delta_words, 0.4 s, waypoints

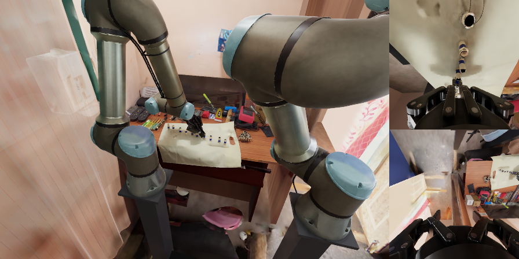R 562 168 693, 11 89 45, -97 -1 26, 88. L 38 565 797, 59 77 -24, 37 0 93, 11. Camera 600, 0 56 83, 100 1 0

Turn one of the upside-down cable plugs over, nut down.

L left 3 up 7 near 7 tipaway 7 tipleft 18 close 11
